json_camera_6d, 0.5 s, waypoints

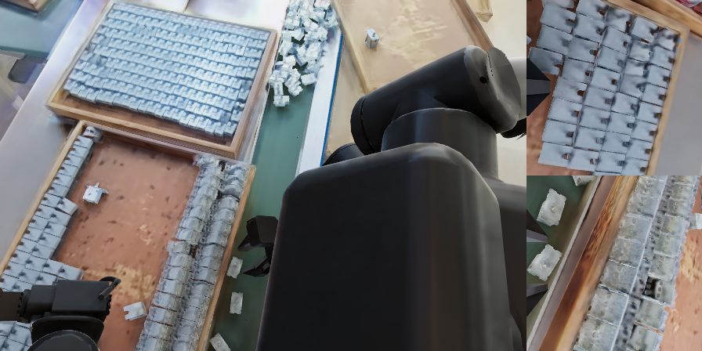R -31 171 775, -69 43 58, -21 -89 41, 40. L -334 237 649, -41 36 83, -1 -92 39, 0. Camera 830, 0 -42 -91
{"right": {"position": [-0.031, 0.171, 0.775], "rotation": [-0.691, -0.165, -0.704, -0.207, -0.888, 0.411], "gripper": 0.040}, "left": {"position": [-0.334, 0.237, 0.649], "rotation": [-0.910, -0.151, -0.386, -0.014, -0.920, 0.393], "gripper": 0.000}}

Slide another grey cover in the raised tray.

{"right": {"position": [-0.031, 0.171, 0.775], "rotation": [-0.690, -0.165, -0.705, -0.207, -0.888, 0.410], "gripper": 0.040}, "left": {"position": [-0.319, 0.236, 0.657], "rotation": [-0.917, -0.158, -0.367, -0.005, -0.914, 0.405], "gripper": 0.000}}
